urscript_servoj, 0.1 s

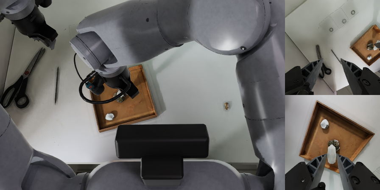R joints -151 104 140 -86 60 28 51, 321 108 44, 2 -8 -100, 74 67 -3, 22. L joints 123 74 -83 -94 -114 37 -39, 410 311 138, 0 0 -100, -55 -84 0, 48. Camera -32 -4 856, 38 7 -92, 1 -100 -7
servoj([-2.6276, 1.8177, 2.4433, -1.5077, 1.0393, 0.4837, 0.8830]) # right
rq_move(187) # right
servoj([2.1430, 1.2839, -1.4562, -1.6362, -1.9838, 0.6427, -0.6853]) # left
rq_move(106) # left

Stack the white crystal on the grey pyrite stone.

servoj([-2.6836, 1.8295, 2.5037, -1.4781, 1.2514, 0.8029, 0.7517]) # right
rq_move(206) # right
rq_move(105) # left
